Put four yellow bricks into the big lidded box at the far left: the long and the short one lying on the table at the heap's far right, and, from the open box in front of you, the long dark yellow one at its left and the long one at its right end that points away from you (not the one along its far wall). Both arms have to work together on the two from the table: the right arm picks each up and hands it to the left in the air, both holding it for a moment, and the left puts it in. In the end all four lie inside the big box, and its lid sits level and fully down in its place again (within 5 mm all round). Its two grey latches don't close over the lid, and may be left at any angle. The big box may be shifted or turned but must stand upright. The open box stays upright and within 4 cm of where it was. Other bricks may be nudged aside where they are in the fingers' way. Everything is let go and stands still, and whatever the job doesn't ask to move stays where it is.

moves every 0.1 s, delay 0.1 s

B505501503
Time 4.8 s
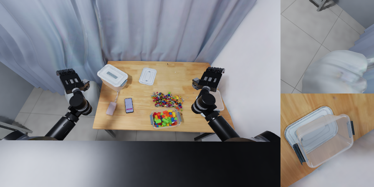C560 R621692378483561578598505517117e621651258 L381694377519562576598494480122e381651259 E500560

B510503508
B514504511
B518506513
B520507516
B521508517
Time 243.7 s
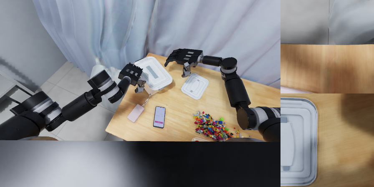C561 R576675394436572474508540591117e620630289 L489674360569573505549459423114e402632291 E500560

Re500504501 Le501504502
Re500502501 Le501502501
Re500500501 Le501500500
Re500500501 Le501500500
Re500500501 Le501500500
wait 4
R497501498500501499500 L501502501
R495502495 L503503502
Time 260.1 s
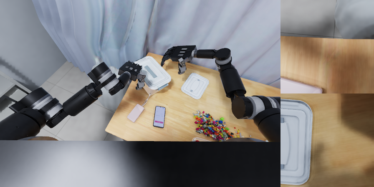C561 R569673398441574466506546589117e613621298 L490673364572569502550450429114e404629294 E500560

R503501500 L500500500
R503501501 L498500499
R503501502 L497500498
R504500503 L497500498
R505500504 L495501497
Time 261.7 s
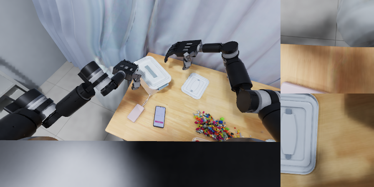C561 R576664402441573465507547588117e616615303 L483664359572569503550450429114e398629295 E500560

R508462506 L493462497e493479521
R508461506 L492461498
R507468505 L494468497
R506474505e497488506 L496474498
R503487503e495494503 L498486499e496486512
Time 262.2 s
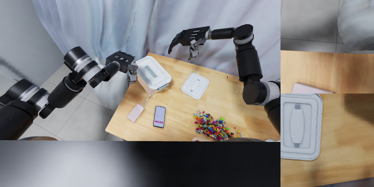C561 R580645404441573465507547588117e619607307 L480646357572569503550450429114e396621302 E500560

R499496501 L500497500e495491508
hold
hold
hold
hold
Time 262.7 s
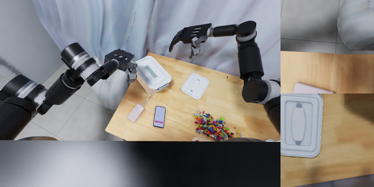C561 R581643405441573466507547588117e618605308 L479643357572569503550450429114e395618305 E500560

hold
hold
hold
hold
hold
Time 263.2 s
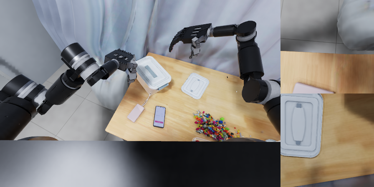C561 R581643405441573466507547588117e618605308 L479643357572569503550450429114e395618305 E500560

hold
hold
hold
hold
hold
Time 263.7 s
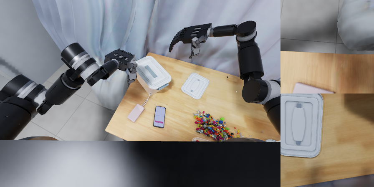C561 R581643405441573466507547588117e618605308 L479643357572569503550450429114e395618305 E500560

done
